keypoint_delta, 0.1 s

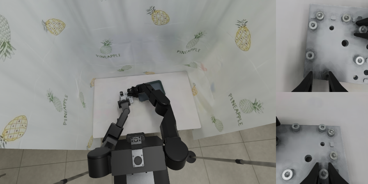R -112 1238 504, -79 61 -8, -17 -9 98, 13. L -151 1225 422, -15 91 40, 96 3 29, 22. Camera 1292, -1 92 40, 100 2 0

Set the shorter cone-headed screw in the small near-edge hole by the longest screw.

R499500500504502483498499517 L506485502509496510500498508
